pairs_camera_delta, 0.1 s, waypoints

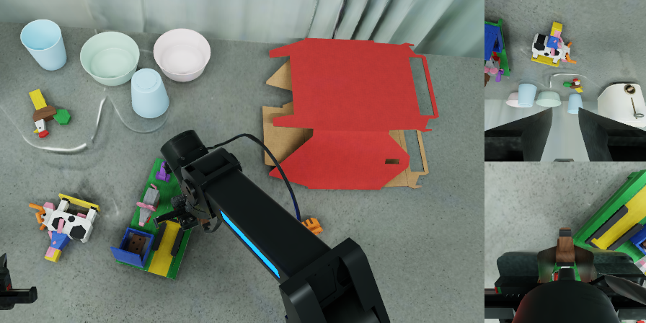R -77 94 834, -15 29 94, -91 34 -25, 22. L -342 136 614, -7 -36 93, -100 -2 -8, 30. Camera 853, 8 -40 -91

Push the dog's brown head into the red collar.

R: position x=+5 y=-12 z=+1 rotation rx=+1.7 ry=+0.9 rz=+0.6 grip=-12 | L: position x=+0 y=+0 z=-1 rotation rx=+0.1 ry=-0.3 rz=-0.1 grip=+1
